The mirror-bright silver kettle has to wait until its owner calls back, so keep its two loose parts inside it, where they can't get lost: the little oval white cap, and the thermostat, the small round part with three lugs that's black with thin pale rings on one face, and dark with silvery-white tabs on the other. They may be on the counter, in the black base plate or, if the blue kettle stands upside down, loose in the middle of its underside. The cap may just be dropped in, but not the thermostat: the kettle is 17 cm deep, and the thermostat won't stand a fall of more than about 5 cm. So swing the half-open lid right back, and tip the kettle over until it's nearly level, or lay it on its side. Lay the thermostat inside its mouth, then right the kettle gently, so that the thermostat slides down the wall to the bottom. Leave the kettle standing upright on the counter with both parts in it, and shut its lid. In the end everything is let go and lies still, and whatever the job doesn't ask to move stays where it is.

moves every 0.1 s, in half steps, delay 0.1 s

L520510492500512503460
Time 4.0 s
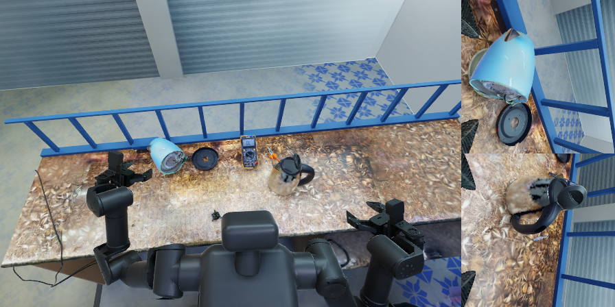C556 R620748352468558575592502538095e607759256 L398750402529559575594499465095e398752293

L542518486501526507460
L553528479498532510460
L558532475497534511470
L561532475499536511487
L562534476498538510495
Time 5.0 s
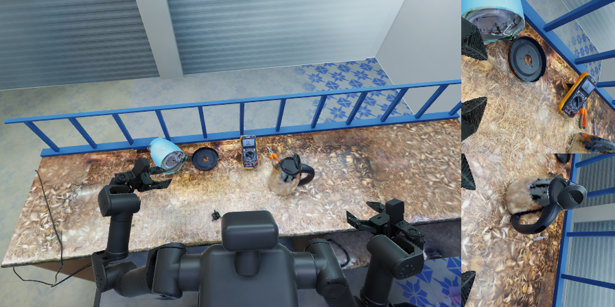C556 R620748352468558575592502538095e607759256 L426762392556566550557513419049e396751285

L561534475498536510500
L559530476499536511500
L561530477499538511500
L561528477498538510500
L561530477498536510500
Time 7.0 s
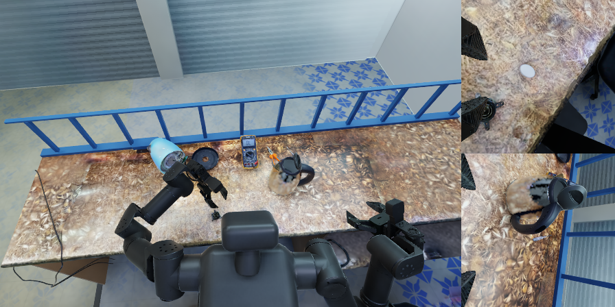C556 R620748352468558575592502538095e607759256 L487792368538588472430508429049e407745321

L534512493501518504500e516474539
L526516493501522510500
L537516488498524507500
L524508494500514503500
L517508495500510503500e506470527
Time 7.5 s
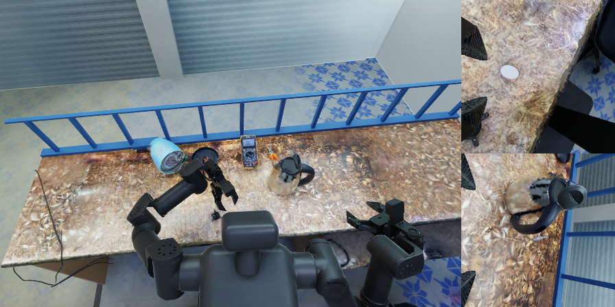C556 R620748352468558575592502538095e607759256 L496796365527590465417503444049e415743330

L517508495501512504500e504462531
L510508499503512506500
L514506498500510503500
L514506495500508503500
L513504496501506501500e505472520
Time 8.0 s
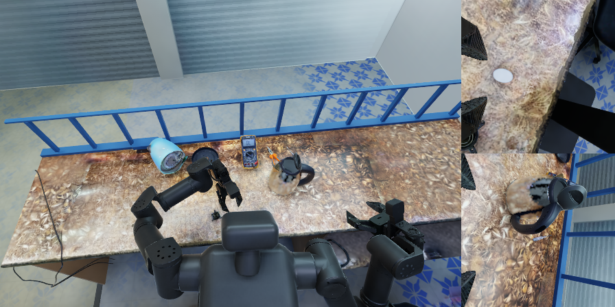C556 R620748352468558575592502538095e607759256 L499798364522590463413501451049e417739335

L510504496501506501500e502466523
L501504501501508504500
L506504500500506503500
L507502499
Le501486507
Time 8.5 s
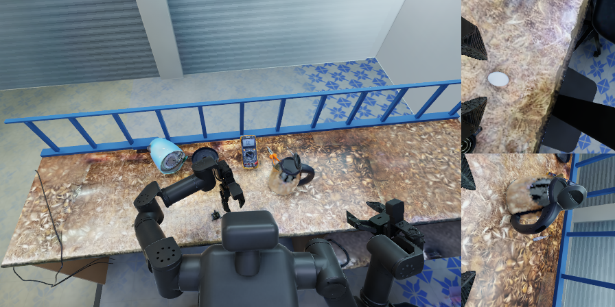C556 R620748352468558575592502538095e607759256 L502799363519591462410500456049e419735339

Le498486507
hold
hold
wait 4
L503514492500502500500
L505526485500506500500
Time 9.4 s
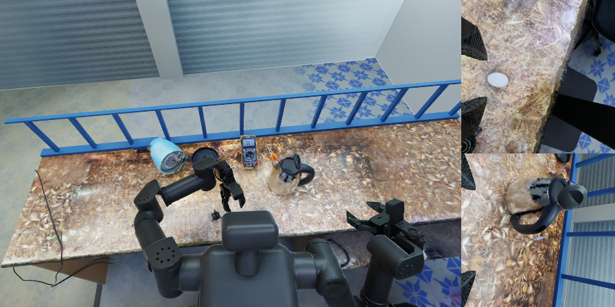C556 R620748352468558575592502538095e607759256 L502799363519591462410500456049e419734339

L505528482
L508524485e503494506
L506518486500504500500e502488509
L500514492
L502512493
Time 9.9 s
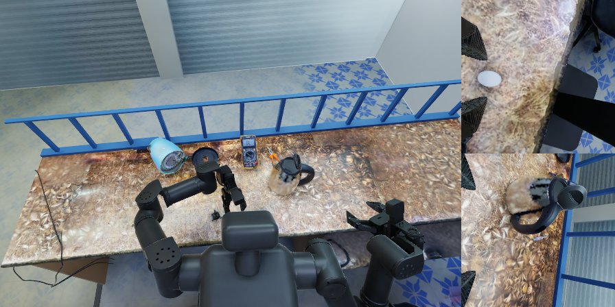C556 R620748352468558575592502538095e607759256 L503805360517591462409500459049e420734340

L505512493500504500500
L505512490
L506512492
L505510493e503490506
L503506494e502488509
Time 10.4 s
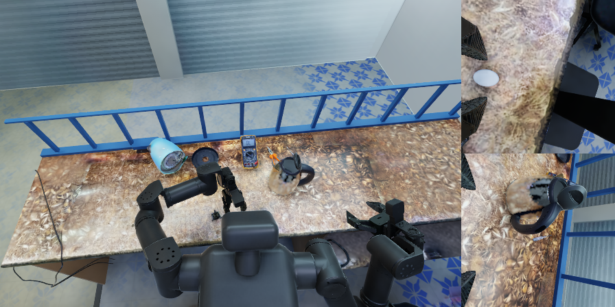C556 R620748352468558575592502538095e607759256 L504808359517591461408500461049e420734340

hold
hold
hold
L501498499500502500460
L501498499500502500460
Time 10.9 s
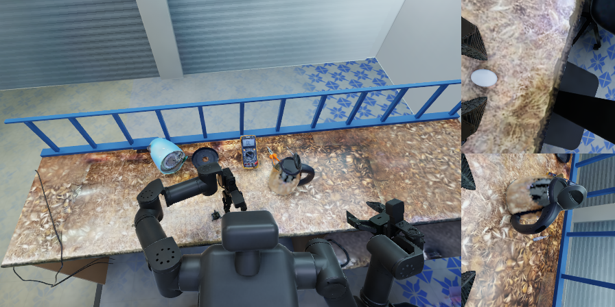C556 R620748352468558575592502538095e607759256 L504808358517591461408500461045e420733340

L501500499500500500461
L501500499500500500479
L501500499500500500479
L501500499500500500479
L501470499
L501442501
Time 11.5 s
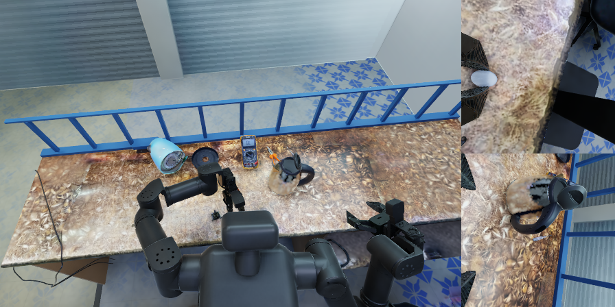C556 R620748352468558575592502538095e607759256 L504807358516591461408500461022e420732341

L512426519499492496490
L523428528498480491490
L531440534496472487490
L536450540495468486490
L538456541492466485490
